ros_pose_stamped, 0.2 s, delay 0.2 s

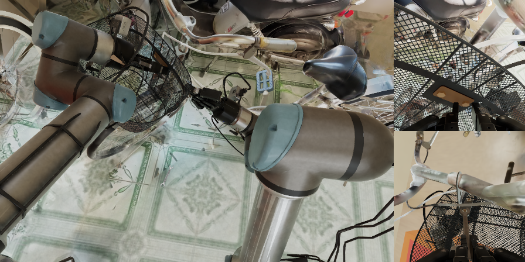R 543 -40 630, 27 82 50, 30 42 -86, 8. L 579 35 678, 21 -69 -69, -67 -62 41, 22. Camera 57 -24 1304, 45 -4 -89, -6 -100 2
right_pose: {position: {x: 0.5425, y: -0.0404, z: 0.6297}, orientation: {x: -0.498, y: 0.040, z: -0.201, w: 0.843}}
right_gripper: {position: 0.0078}
left_pose: {position: {x: 0.5792, y: 0.0352, z: 0.6780}, orientation: {x: 0.869, y: -0.301, z: 0.230, w: 0.317}}
left_gripper: {position: 0.0219}

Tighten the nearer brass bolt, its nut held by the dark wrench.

right_pose: {position: {x: 0.5415, y: -0.0404, z: 0.6289}, orientation: {x: -0.502, y: 0.031, z: -0.196, w: 0.842}}
right_gripper: {position: 0.0002}
left_pose: {position: {x: 0.5772, y: 0.0350, z: 0.6778}, orientation: {x: 0.871, y: -0.297, z: 0.236, w: 0.313}}
left_gripper: {position: 0.0201}
